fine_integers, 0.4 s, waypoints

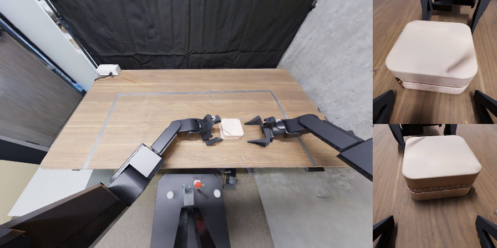R 451 -294 16, 10 87 -48, 99 -12 0, 100. L 458 -137 17, 12 -88 -46, -99 -13 0, 99. Base. Camera 220 26 507, 50 0 -87, 0 -100 0
45052,-29406,1563,-16740,-14833,-9943,9954,45838,-13726,1729,16756,-14663,10163,9882,0,0,0

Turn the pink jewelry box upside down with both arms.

45474,-28868,1643,-16984,-14858,-9812,10000,47429,-17441,1820,15717,-15636,9494,9882,0,-3,4
